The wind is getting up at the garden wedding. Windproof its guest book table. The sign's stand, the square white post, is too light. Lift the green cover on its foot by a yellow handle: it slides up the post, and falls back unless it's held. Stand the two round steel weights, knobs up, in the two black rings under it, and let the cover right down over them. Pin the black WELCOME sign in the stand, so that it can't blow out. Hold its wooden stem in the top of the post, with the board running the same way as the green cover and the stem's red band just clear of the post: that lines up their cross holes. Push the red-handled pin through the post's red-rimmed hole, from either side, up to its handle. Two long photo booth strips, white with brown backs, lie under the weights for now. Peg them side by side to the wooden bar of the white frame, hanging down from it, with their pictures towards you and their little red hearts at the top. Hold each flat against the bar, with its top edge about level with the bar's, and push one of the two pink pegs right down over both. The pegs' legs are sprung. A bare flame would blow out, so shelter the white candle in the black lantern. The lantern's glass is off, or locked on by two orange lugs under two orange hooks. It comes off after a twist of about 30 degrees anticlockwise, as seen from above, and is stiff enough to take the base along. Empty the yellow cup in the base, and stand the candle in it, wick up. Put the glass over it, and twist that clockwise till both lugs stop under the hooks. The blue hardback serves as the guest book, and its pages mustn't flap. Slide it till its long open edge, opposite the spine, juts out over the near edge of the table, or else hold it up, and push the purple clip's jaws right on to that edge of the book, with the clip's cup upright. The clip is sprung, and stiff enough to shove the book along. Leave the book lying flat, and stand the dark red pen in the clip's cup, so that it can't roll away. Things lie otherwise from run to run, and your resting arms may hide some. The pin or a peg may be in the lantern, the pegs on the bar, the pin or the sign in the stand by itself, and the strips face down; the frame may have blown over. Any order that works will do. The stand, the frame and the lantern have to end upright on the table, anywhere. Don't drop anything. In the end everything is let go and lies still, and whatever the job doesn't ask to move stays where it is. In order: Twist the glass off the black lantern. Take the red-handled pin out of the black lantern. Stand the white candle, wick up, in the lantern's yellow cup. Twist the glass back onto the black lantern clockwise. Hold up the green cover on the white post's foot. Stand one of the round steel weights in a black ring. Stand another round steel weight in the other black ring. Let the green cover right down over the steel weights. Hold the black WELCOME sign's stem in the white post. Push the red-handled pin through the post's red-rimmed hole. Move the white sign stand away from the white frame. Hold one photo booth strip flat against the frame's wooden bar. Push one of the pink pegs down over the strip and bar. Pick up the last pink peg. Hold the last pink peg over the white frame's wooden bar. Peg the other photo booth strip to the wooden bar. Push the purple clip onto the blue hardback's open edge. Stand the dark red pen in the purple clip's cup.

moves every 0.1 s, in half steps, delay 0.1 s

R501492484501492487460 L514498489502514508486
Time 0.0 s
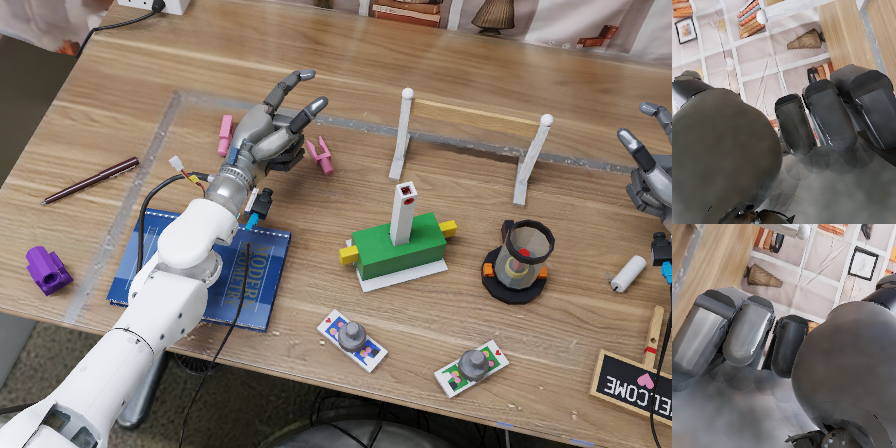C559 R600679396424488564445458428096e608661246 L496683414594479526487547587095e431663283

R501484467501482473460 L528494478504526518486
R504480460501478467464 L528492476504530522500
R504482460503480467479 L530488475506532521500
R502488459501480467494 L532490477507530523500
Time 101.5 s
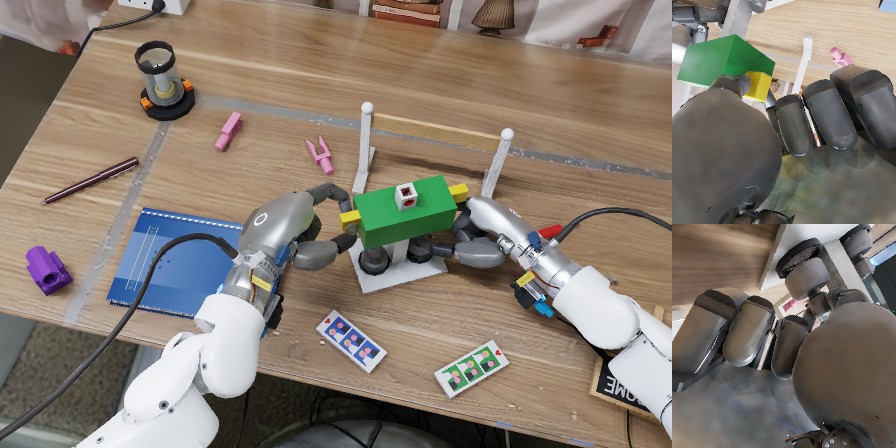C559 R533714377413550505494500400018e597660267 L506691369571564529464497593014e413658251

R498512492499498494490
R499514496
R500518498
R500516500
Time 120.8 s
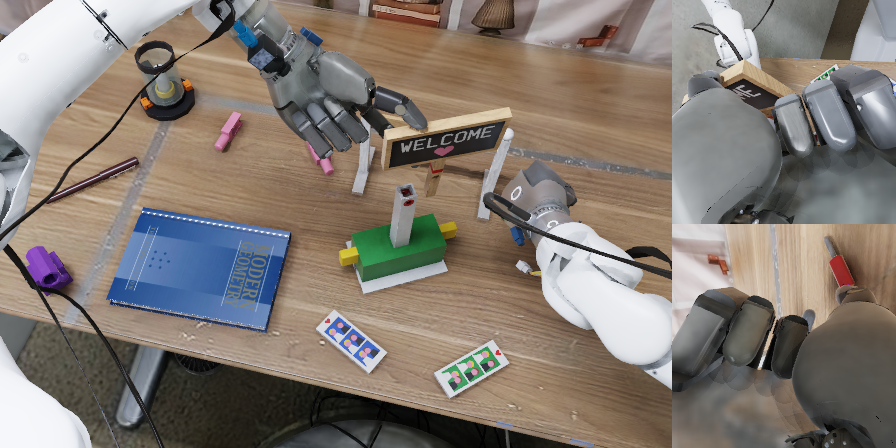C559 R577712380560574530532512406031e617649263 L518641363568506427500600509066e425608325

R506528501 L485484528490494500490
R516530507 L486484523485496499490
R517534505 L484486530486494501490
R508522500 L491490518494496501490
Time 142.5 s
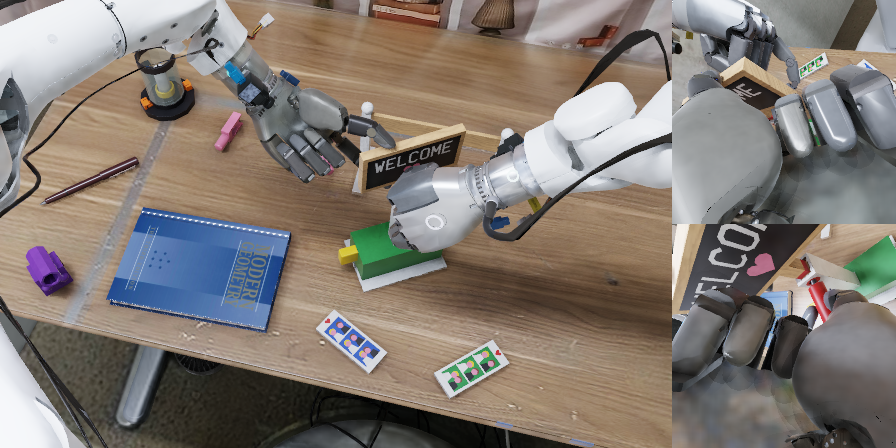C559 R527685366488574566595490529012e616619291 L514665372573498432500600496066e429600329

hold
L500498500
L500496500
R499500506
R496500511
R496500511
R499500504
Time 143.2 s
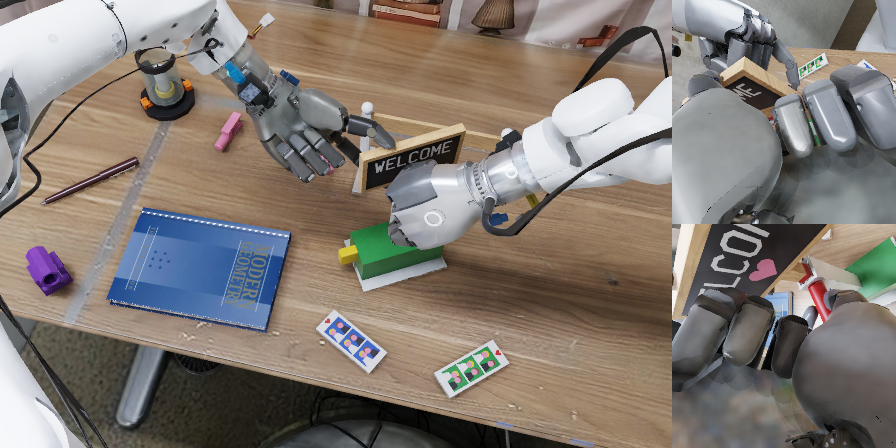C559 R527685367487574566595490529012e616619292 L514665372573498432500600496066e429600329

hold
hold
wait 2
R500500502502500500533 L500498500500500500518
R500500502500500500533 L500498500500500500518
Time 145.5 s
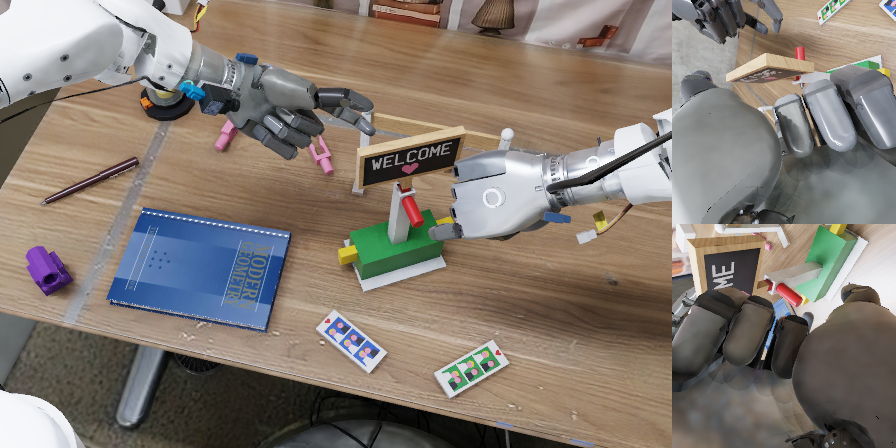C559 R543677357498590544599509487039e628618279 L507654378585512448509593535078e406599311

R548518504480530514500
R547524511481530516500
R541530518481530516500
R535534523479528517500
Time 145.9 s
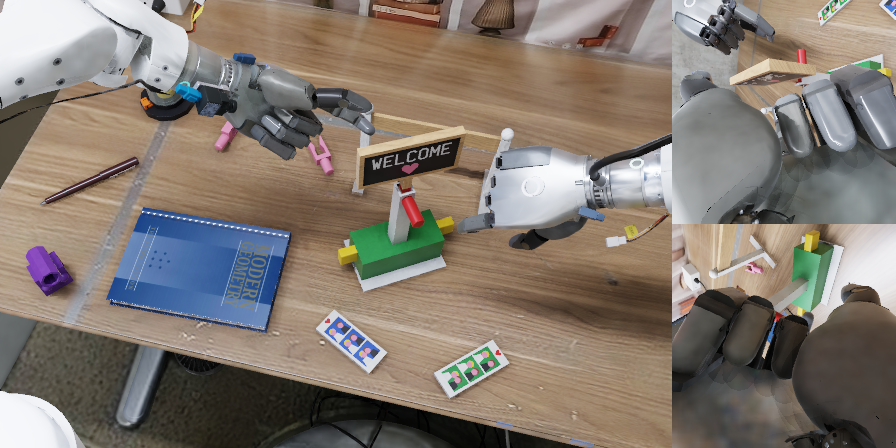C559 R552680358495595532592516465039e631619273 L507653377585512448509593536078e405599310

R528538525479528519500
R520540529479528519500
R512542530479526519500
R509542533480526521500
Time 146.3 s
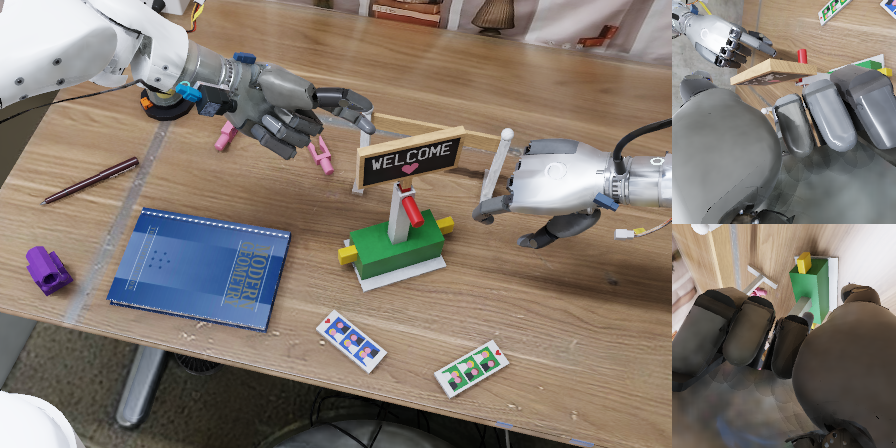C559 R557687363487597520581522446039e629623273 L507653377585512448510593536078e405599310

R505542534480526521500
R501542533480524521500
R488534533478524521500
R481530535478524521500
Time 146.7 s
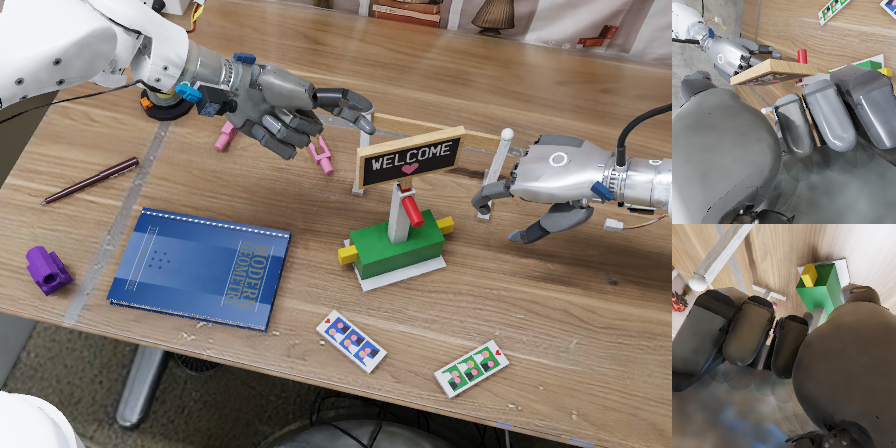C559 R557694370475596509566524429039e625628277 L507653377585512448510593536079e405599310

R469518529478522523500
R462510522478522523500
R456500515478520521500
R455494507476518523500
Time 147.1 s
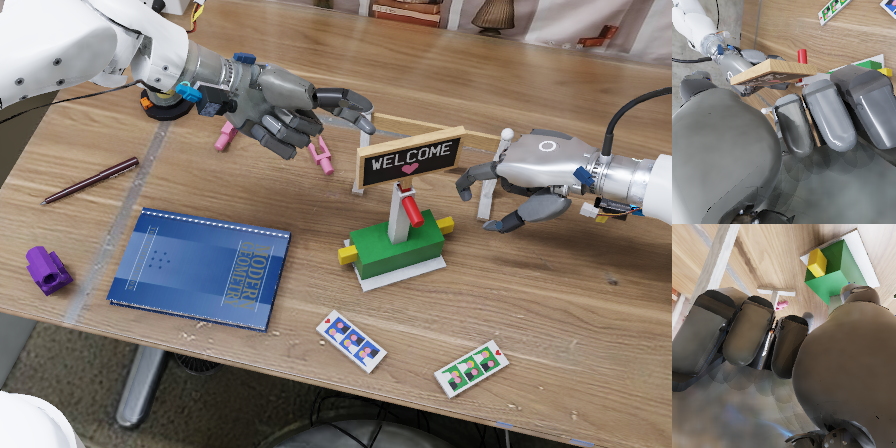C559 R550696376460592499550521416039e619633280 L507653377585512448510593536079e405599310

R452488506476518523500
R452488506476518523500
R449488502476516523500
R451490502476516523500
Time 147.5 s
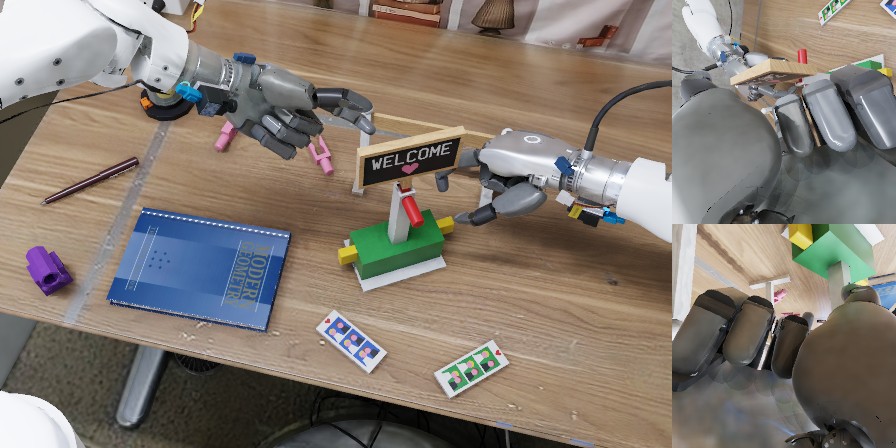C559 R541694377444583491535513407039e617637279 L507653377585512448510593536079e405599310

R455500499478514523500
R463510497482510520500
R473514497486506513500
R485516499493504506500
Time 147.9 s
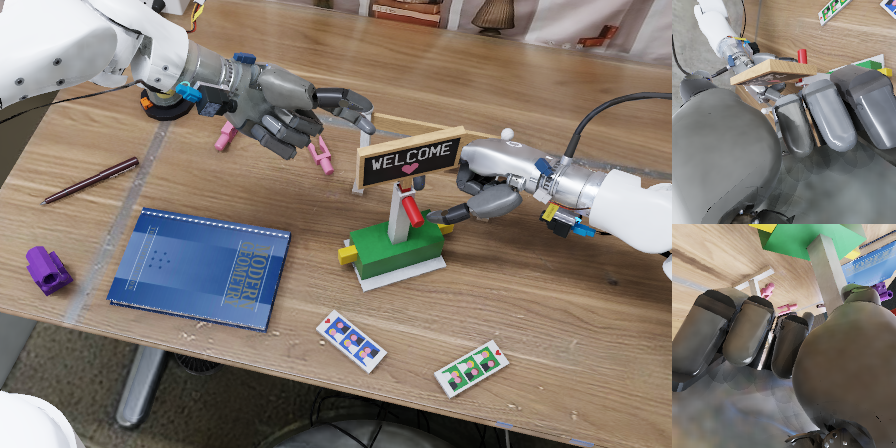C559 R533694377432572485526504403039e614641278 L507653377585512448510593536079e405599310

R490516500
R492516500
R491516498
R491514498
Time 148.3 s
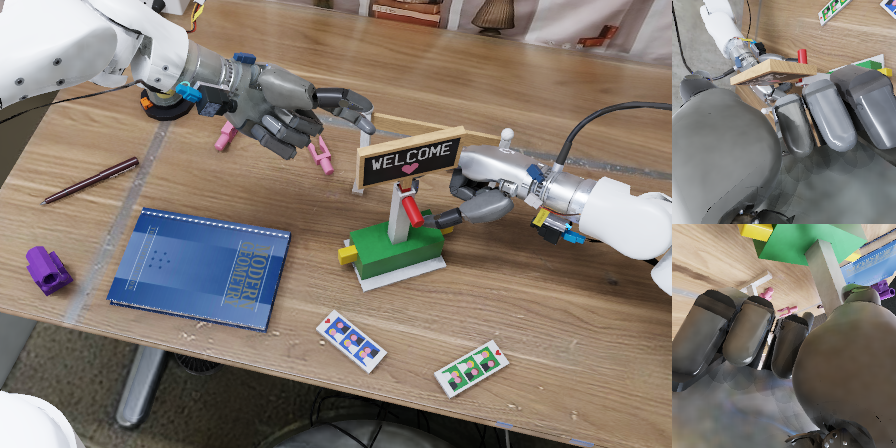C559 R531697377431570485524503403039e612643278 L507653377585512448510593536079e405599310

R491514496
R491512498
R493508497
R496504499
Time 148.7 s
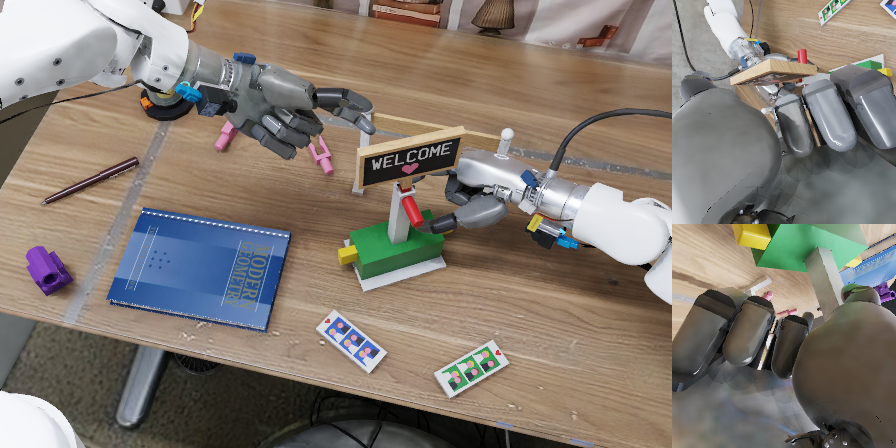C559 R530699377431570485524503403039e611644278 L507653377585512448510593536079e405599310

hold
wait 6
R496504499
R492508500
R489512498
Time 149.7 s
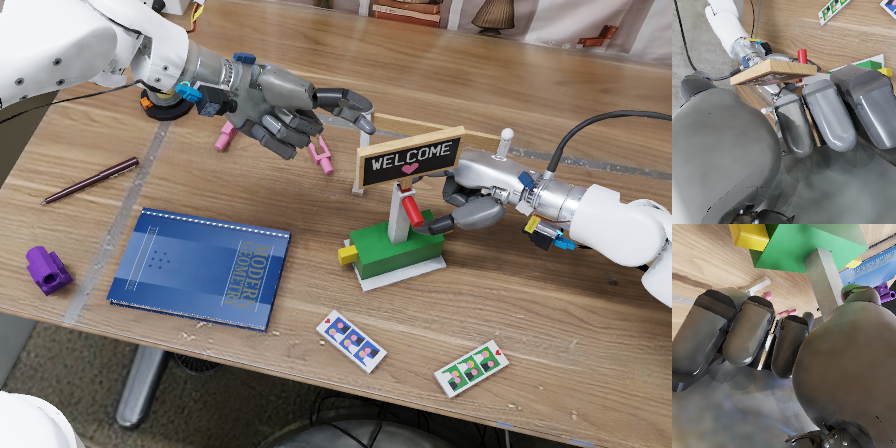C559 R529700377431570485524503403039e610644279 L507653377585512448510593536079e405599310

R491512498
R491512498
R491512498
R491512498
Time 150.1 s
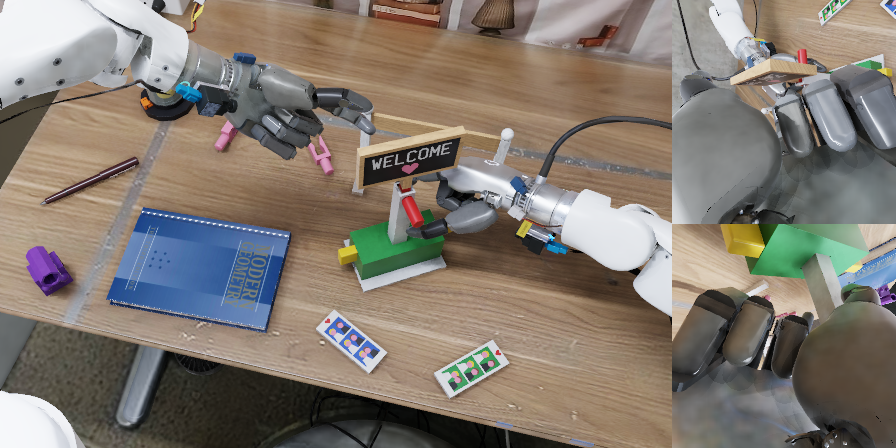C559 R527702376431570485524503403039e608645279 L507653377585512448510593536079e405599310

R491512498
R489512498
R489512498
R491512498
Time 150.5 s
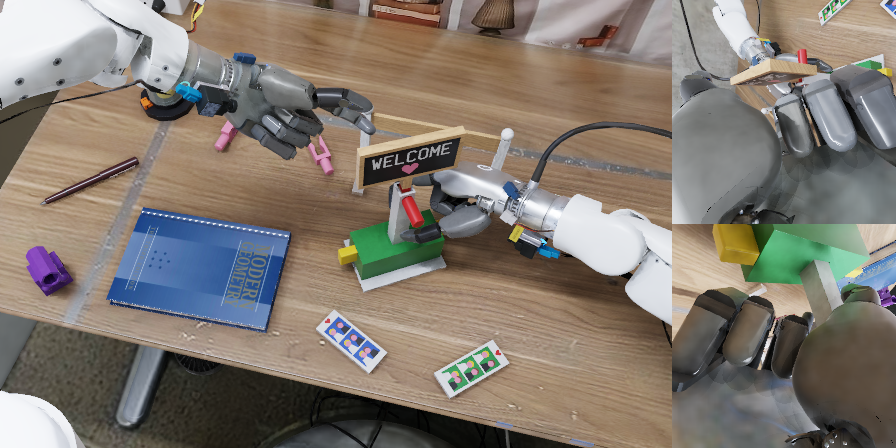C559 R525704376431570485524503403039e607646279 L507653377585512448510593536079e405599310

R491512498
R495506497
R498502498
hold
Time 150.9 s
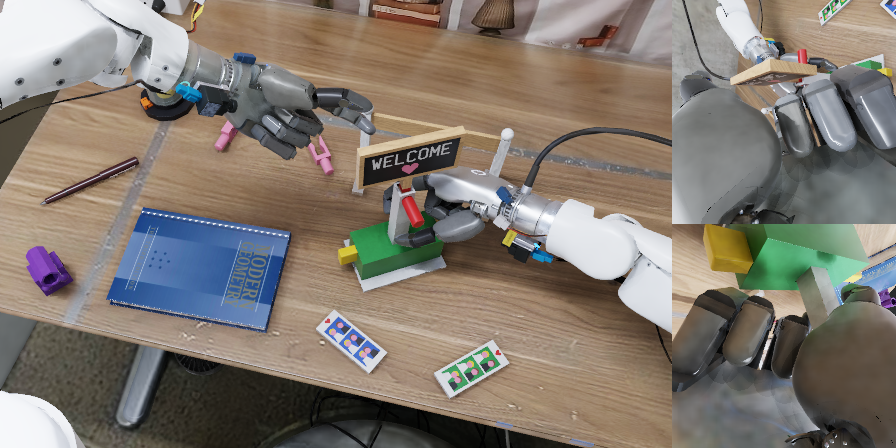C559 R524706376430570484525503403039e606646280 L507653377585512448510593536079e405599310

hold
R502500502500500498460
R502500502500500498460
R502500502500500498482
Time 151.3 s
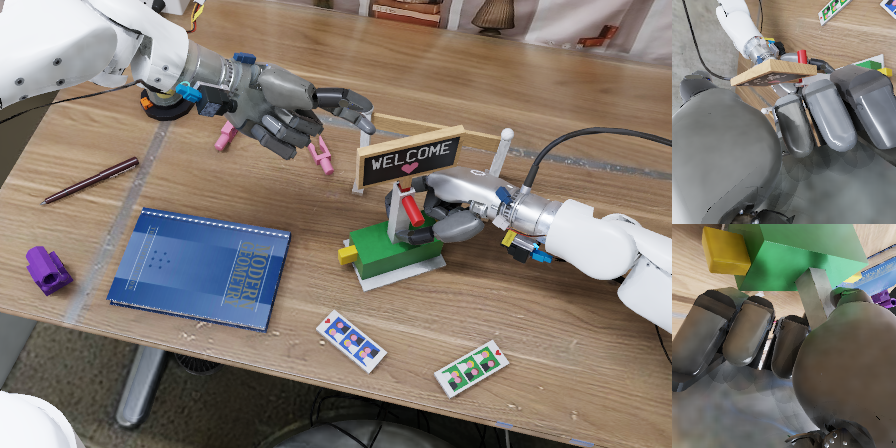C559 R523706375431570484525502403021e606646280 L507653377585512448510593536079e405599310

R502500502500500500482
R502500502500500500482
hold
hold
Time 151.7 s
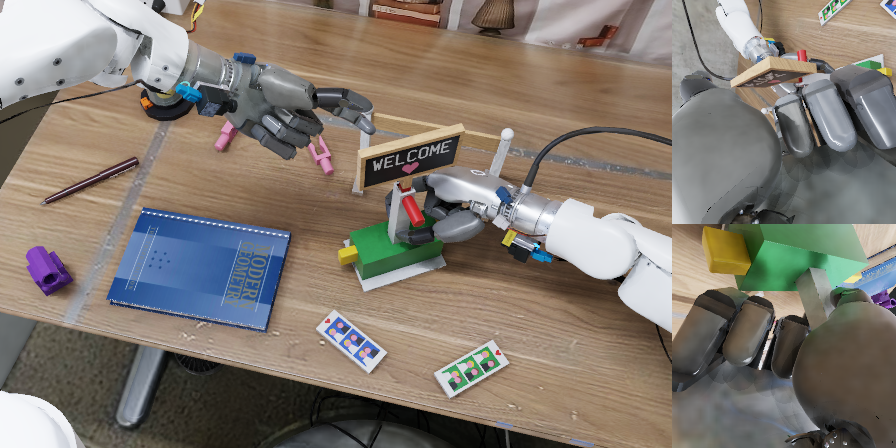C559 R524706375431570484525502403021e606646279 L507653377585512448510593536079e405599310

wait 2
R509476502
R515452501
R532450506502504502490
R539448510505504505490
R545456511505504505490
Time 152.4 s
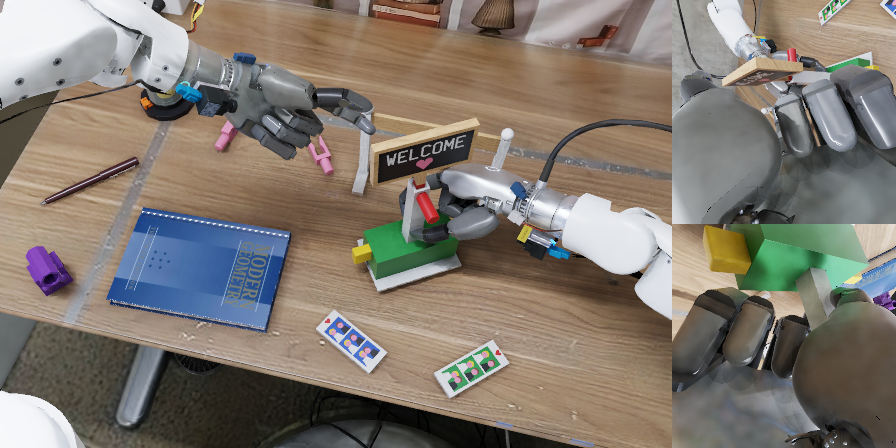C559 R530703375433572484523500403021e611644277 L507653377585512448510593536079e405599310

R549462510505502505490
R547460511505504505490
R550460514505504505490
R552458516505506505490
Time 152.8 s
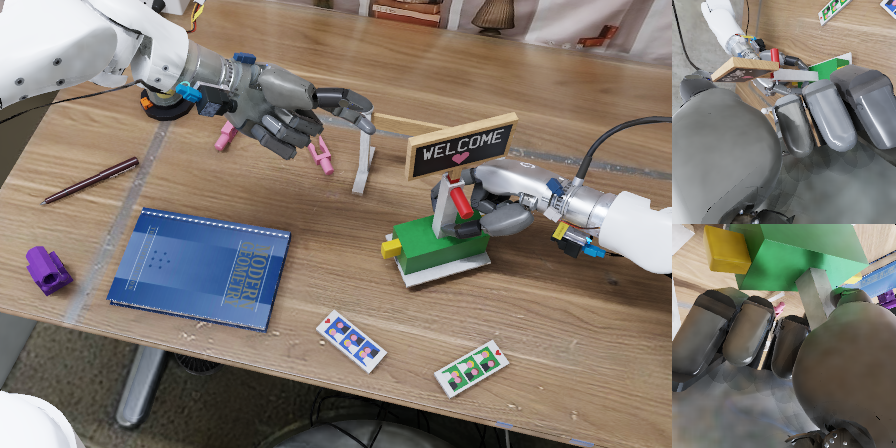C559 R541701375432572485521500402021e616642274 L507653377585512448510593536079e405599310

R550460514505506505490
R552460514505508505490
R550462512505508505490
R550464512505508505490
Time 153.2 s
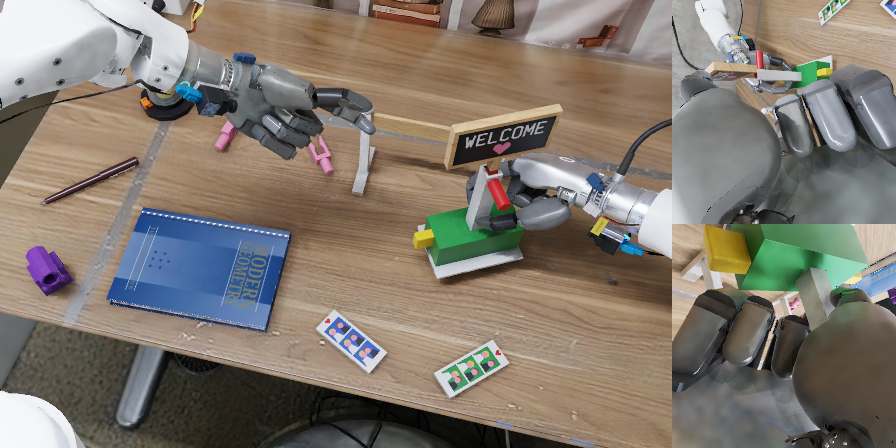C559 R551698376432572488516500401021e619640272 L507653377585512448510593536079e405599310

R548464513505508505490
R550466514505510505490
R552468516505512505490
R552470516505512505490
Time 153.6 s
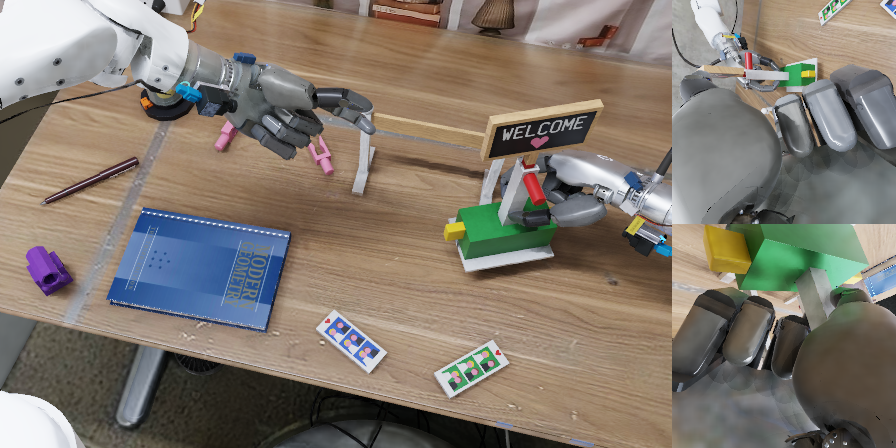C559 R564696377431572494509500400021e623638269 L507653377585512448510593536079e405599310

R553470518505514505490
R553470520505516503490
R552472522505516503490
R548472523507516505490
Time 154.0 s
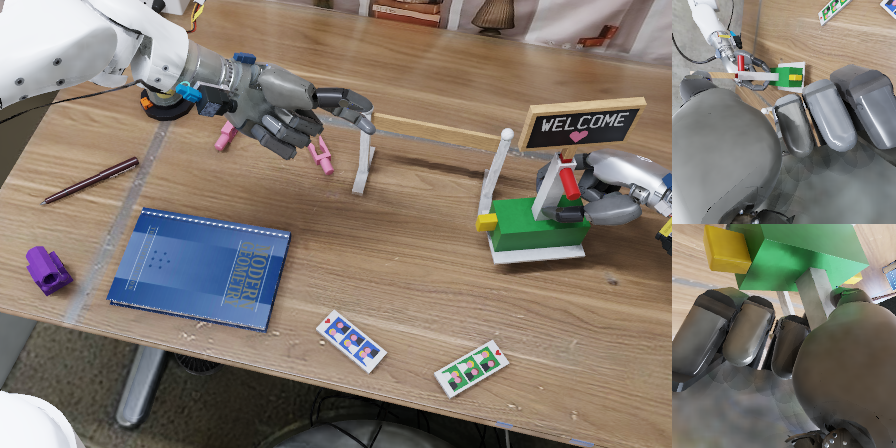C559 R576696379431573500499499400021e626636265 L507653377585512448510593536079e405599310

R550474522507518505490
R554478524505522503490
R550478524505522503490
R546478523507524505490
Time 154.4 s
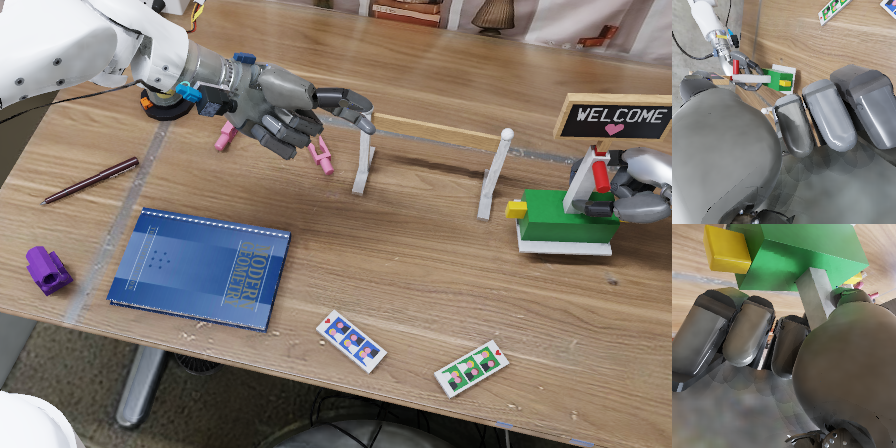C559 R587696382432573510485499401021e629635261 L507653377585512448510593536079e405599310

R546478523507526505490
R548480523507526503490
R548478523507528503490
R547474521507532503490
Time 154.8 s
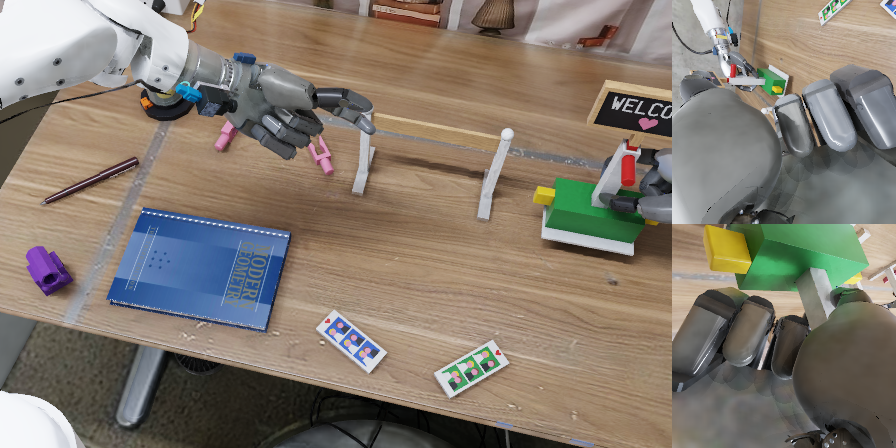C559 R598697386436573524466500406021e631634255 L507653377585512448510593536079e405599310

R547474519507532503490
R544472515507534503490e506500468
R542472514507534503490
R523470512507520503490
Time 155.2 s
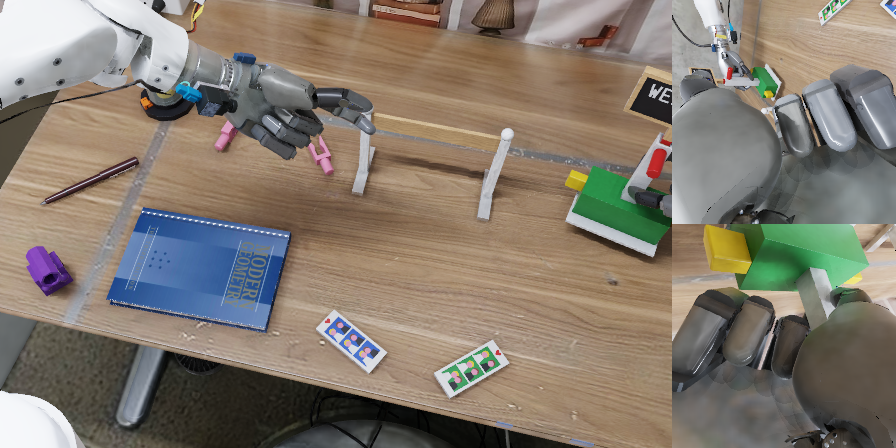C559 R610698388444573540443501418021e633634250 L507653377585512448510593536079e405599310

R515482511506520501490
R515490513506526501490
R508490511506520501490
R494490511507506503490
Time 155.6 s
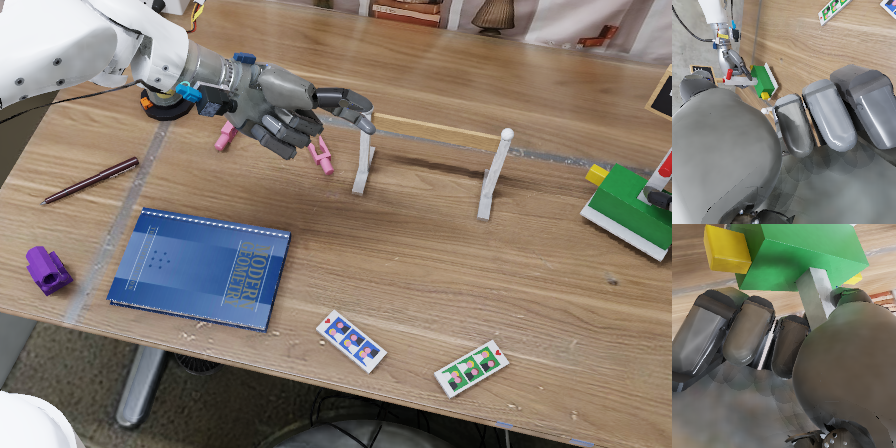C559 R616700388452573549429501429021e632635247 L507653377585512448510593536079e405599310

R493490514507500503490
R499490513506498501490
R496492511506498499490
R494492511506500501490
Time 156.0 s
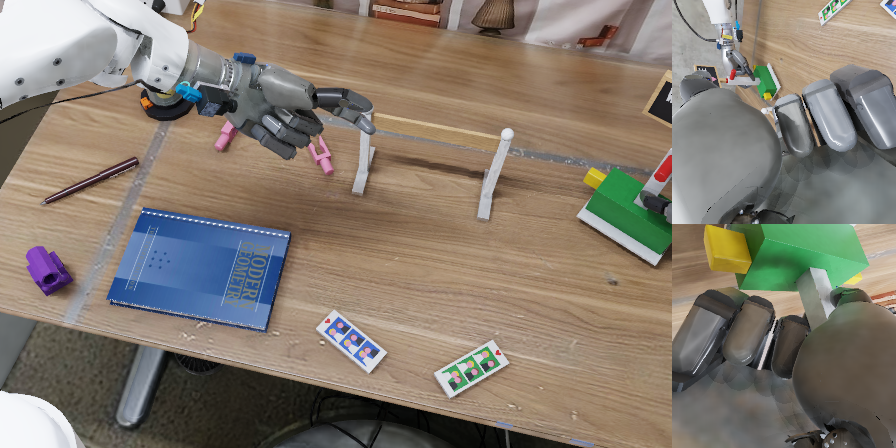C559 R616702388452573550428501430021e631637247 L507653377585512448510593536079e405599310

R492492512506500501490
R494490511506498501490
R496486511506498501490
R494480511506498501490
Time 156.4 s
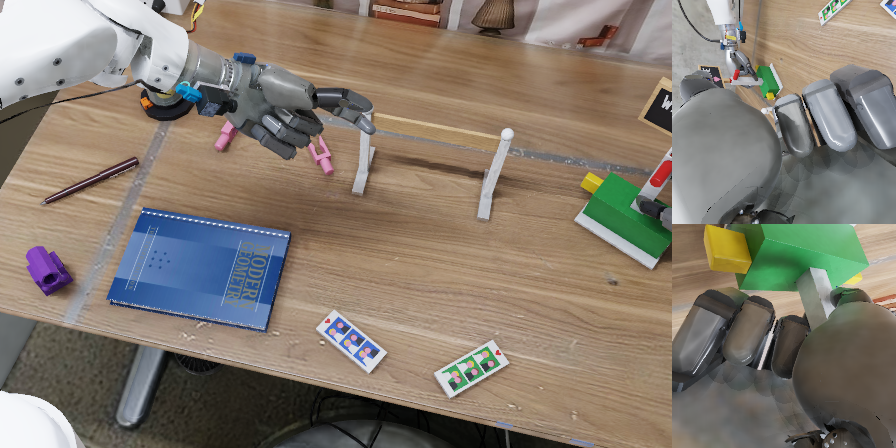C559 R616705388453573550428501430021e630638248 L507653377585512448510593536079e405599310

R494476511506498501490
R492476512506498501490
R494476511506500501490
R494476511506500501490
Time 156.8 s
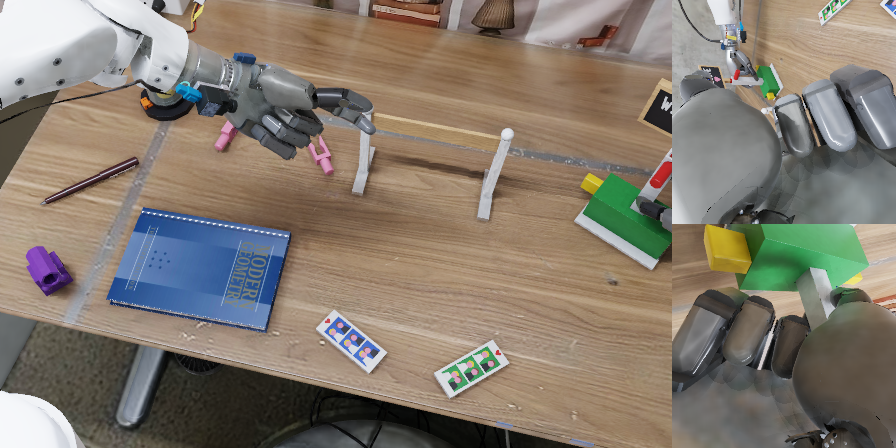C559 R616705388453573550428501430021e630639248 L507653377585512448510593536079e405599310

R496480511
R497486507
R501490506
R501492504
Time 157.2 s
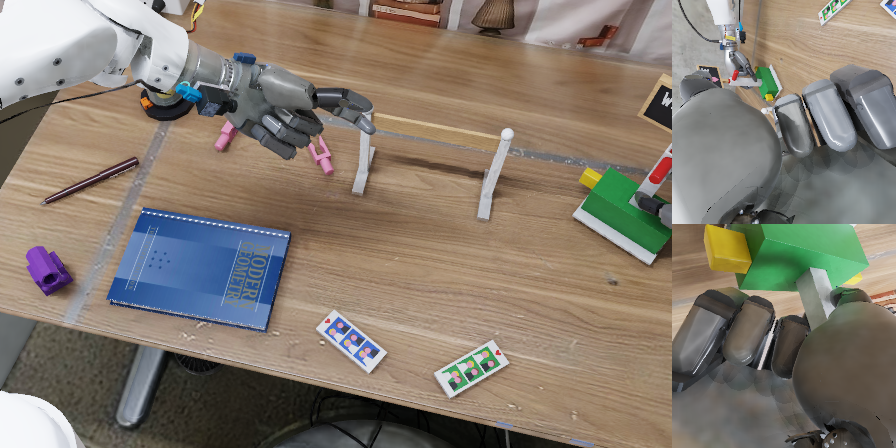C559 R615704389452571551429502430021e630639248 L507653377585512448510593536079e405599310

R500496502
hold
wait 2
R500504502
R500510502498502500490
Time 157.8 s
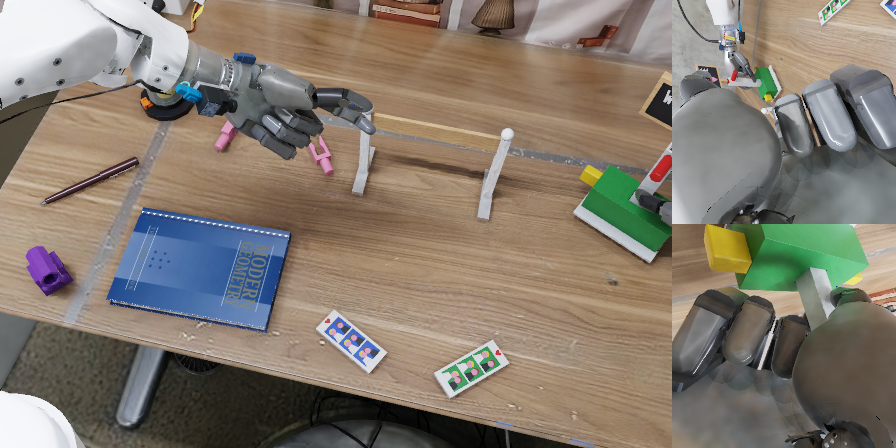C559 R615703389452571551428502430021e630639248 L507653377585512448510593536079e405599310

R500516502
R500520500496502499490
R500520500
R498514498
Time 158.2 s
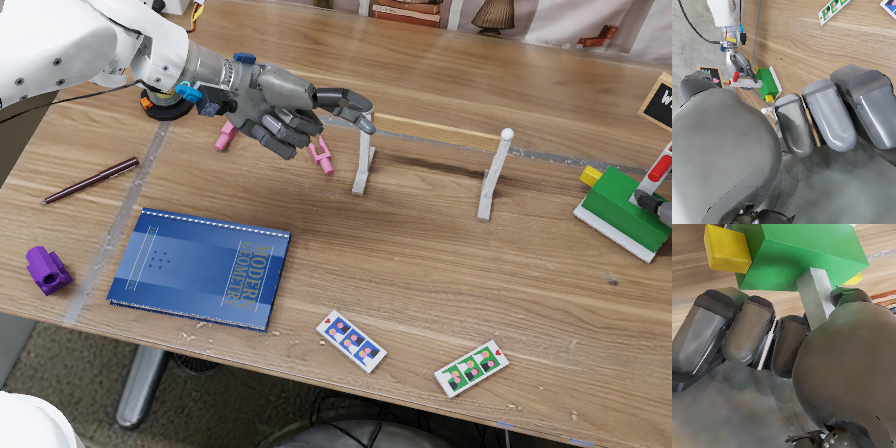C559 R615705390453572551427502431021e629640249 L507653377585512448510593536079e405599310

R495510497
R495508497
R497506496
R497506496
R498506498
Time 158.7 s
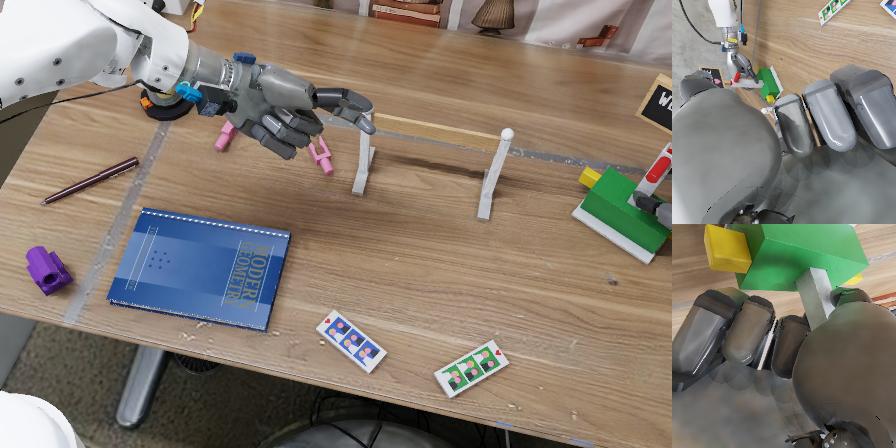C559 R615706390453572551427502431021e629640250 L507653377585512448510593536079e405599310

R500504498
hold
hold
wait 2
R500500500500502500536 L500500500500500500460
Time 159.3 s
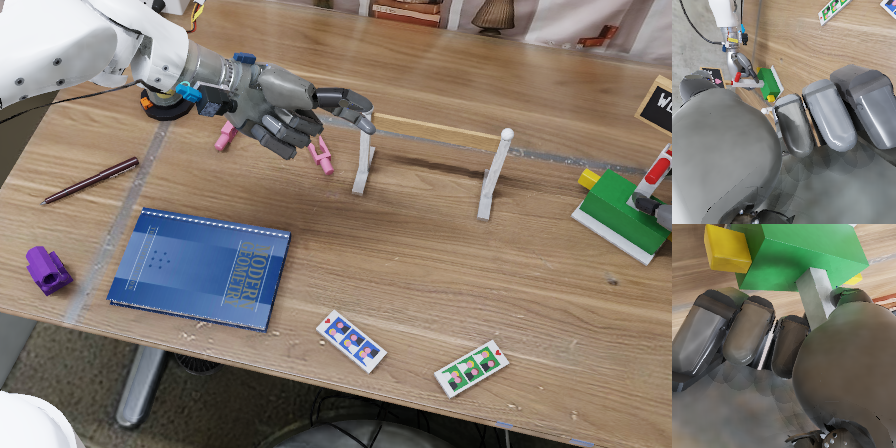C559 R615706390453572551427501431021e629640250 L507653377585512448510593536079e405599310

R500500500500502500536 L500502500500500500460
R500502500498500500526 L500502500500500500477
R500518492494500501505 L500500500500500500493
R502518491
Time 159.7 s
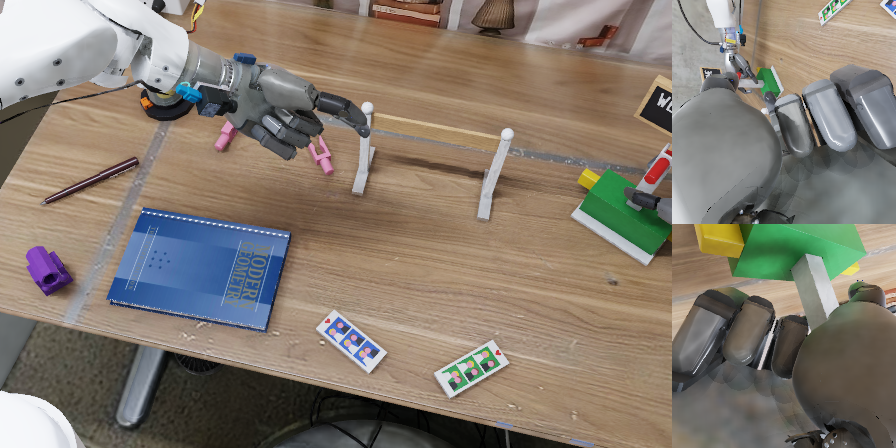C559 R615704391453572552427502431051e629640250 L507653377585512448510593536033e405599310

R500514492
R499510494
R499506496
R511480485 L499506515515496503500
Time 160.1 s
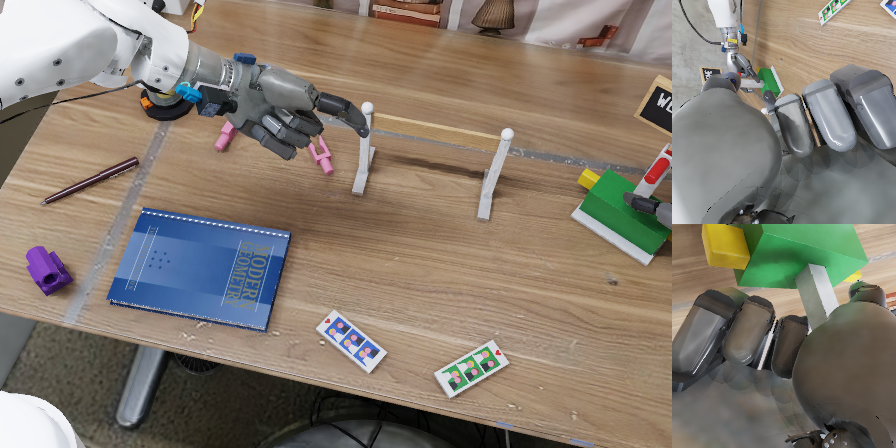C559 R615705390453572551427501432051e630639249 L507653377585512448510593536031e404599309

R523458473 L499512527532492506500
R527456464501500496500 L500514529536490505500
R517466456 L501516526534488505500
R501492447499498496500 L500520531534486505500
